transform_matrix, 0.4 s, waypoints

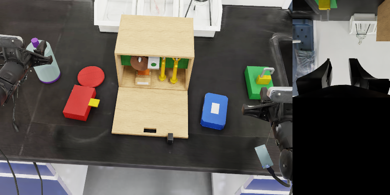R 461 -306 223, 97 -1 -26, 1 100 -1, 26. L 644 384 164, 97 -7 -22, 7 100 0, 49. Camera 17 -17 816, 56 4 -82, 7 -100 0
right matrix: -0.260 0.007 0.966 0.461 -0.012 1.000 -0.010 -0.306 -0.966 -0.014 -0.260 0.223; gripper: 0.026
left matrix: -0.217 0.066 0.974 0.644 0.010 0.998 -0.065 0.384 -0.976 -0.005 -0.217 0.164; gripper: 0.049

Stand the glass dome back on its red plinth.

right matrix: -0.255 0.003 0.967 0.461 -0.008 1.000 -0.006 -0.305 -0.967 -0.009 -0.255 0.222
left matrix: -0.206 0.086 0.975 0.643 0.023 0.996 -0.083 0.380 -0.978 0.006 -0.207 0.168; gripper: 0.000
